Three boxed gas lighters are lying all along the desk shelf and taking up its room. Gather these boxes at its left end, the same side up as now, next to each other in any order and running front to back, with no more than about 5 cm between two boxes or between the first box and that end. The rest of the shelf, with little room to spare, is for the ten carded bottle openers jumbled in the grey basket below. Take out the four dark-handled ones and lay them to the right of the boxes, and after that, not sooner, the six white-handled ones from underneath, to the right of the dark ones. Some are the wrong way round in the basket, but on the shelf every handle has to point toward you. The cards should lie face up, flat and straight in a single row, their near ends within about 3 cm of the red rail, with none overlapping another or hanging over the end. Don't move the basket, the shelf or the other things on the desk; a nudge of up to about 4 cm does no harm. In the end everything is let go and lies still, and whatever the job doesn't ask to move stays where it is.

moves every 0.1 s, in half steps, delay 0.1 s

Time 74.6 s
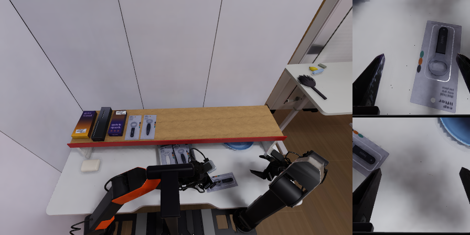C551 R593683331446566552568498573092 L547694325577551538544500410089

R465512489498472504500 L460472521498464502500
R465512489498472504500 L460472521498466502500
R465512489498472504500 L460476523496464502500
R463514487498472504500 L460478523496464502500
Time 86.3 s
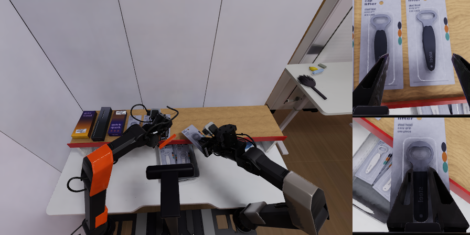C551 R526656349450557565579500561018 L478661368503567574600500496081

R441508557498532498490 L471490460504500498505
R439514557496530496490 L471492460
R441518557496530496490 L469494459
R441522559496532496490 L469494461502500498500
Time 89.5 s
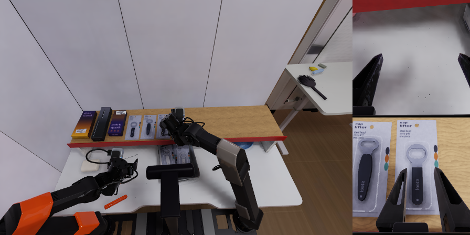C551 R504661374497558581600500503031 L443677335504559580600500495092

hold
hold
hold
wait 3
R508496475502496500540
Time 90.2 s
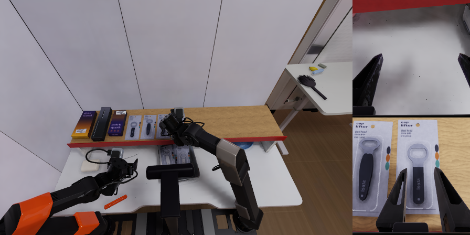C551 R504661374497558581600500503031 L443677335505559580600500494092

R514494449504492500540
R522488430506488500540
R524476426508488503528
R526478426508488505516
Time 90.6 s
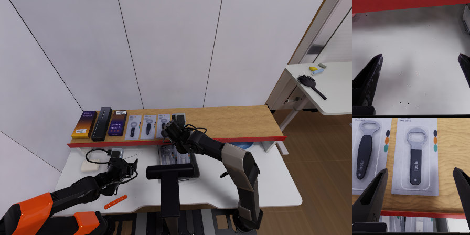C551 R506662365494557582600499508082 L443677335505559580600500494092

R522482426508488505506
R518498427506490502500
R512512429504490502500
R499534442500494502500
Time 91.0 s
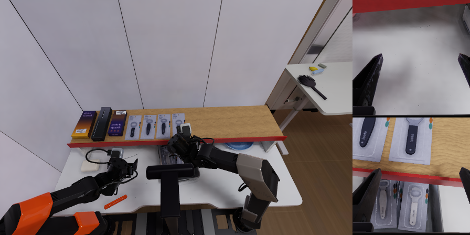C551 R509661352488553584599500514092 L443677335505559580600500494092

R490550453496496500500
R482562468496496498500
R480570478494496496500
R489550489496498496500
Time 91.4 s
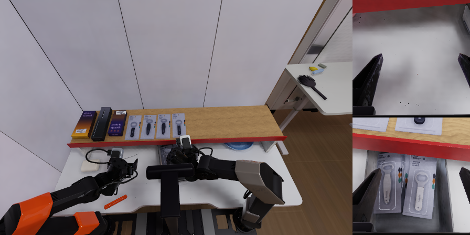C551 R506671344486554583599501516092 L443677335505559580600500494092

R489544491496498498500
R487544493
R489544493496498498500
R494534496496498496500
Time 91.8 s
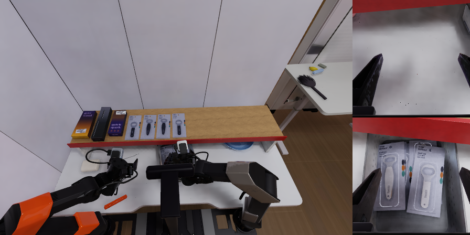C551 R504677343485555582599501517092 L443677335505559580600500494092

R494528496
R494526496498498500500
R494526496
R496524496496500498500
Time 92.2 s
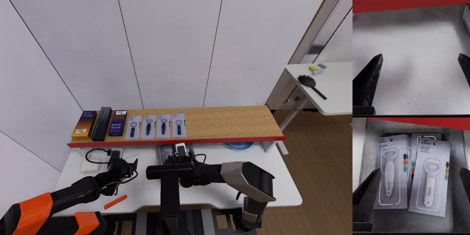C551 R503683342485557581598501518092 L443677335505559580600500494092

R494520498
R494520498
R494520498
R496518496
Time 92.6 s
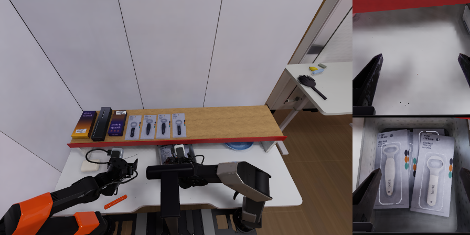C551 R502685342486557581599500517092 L443677335505559580600500494092

R498512498
R500506498
hold
hold
